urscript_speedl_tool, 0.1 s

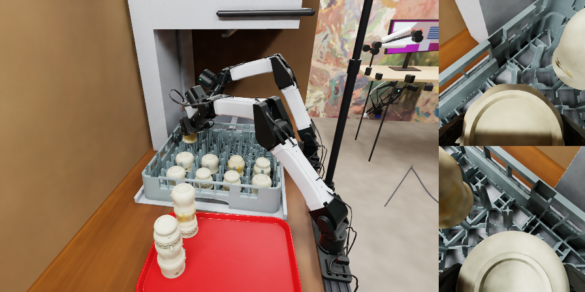R -111 458 1056, -58 75 -32, -53 -5 85, 73. L -134 458 948, -43 67 61, 82 1 57, 64. Camera 624, -1 49 87, 100 2 0

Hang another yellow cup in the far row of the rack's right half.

speedl(in_tool([-0.057, -0.004, 0.069, 0.10, -0.10, 0.03]), a=5) # right
rq_move(169) # right
speedl(in_tool([-0.061, 0.006, 0.057, -0.01, -0.16, -0.01]), a=5) # left
rq_move(193) # left
